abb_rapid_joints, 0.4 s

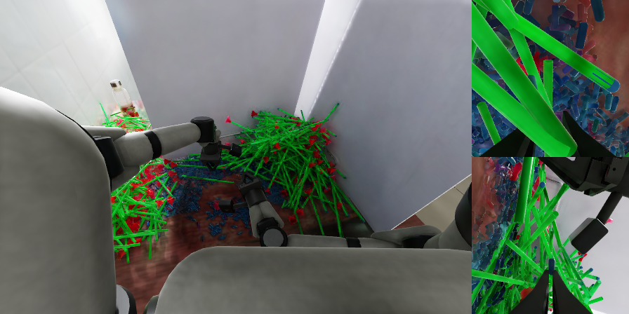R joints -14 30 -79 -104 -79 61 0, 464 28 96, 96 26 -13, 6 29 96, 3. L joints -47 29 -59 -78 -21 34 -69, 552 149 37, -2 -1 -100, -100 3 2, 21. Torso joints 600. Base. Camera 61 59 594, 70 0 -72, 1 -100 0
T_ROB_R: MoveAbsJ [-14.5,29.9,-78.7,-103.7,-78.7,60.6,0.0], vmax, fine, tool0;
T_ROB_R: g_MoveTo 3.0;
T_ROB_L: MoveAbsJ [-46.8,28.7,-59.3,-77.8,-21.0,33.8,-69.0], vmax, fine, tool0;
T_ROB_L: g_MoveTo 20.8;
Set_torso [600.0];
Set_base [0.0,0.0,0.0];

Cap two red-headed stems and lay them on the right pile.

T_ROB_R: g_MoveTo 0.0;
T_ROB_L: MoveAbsJ [-46.8,28.7,-59.3,-77.8,-21.1,33.8,-68.9], vmax, fine, tool0;
T_ROB_L: g_MoveTo 19.3;
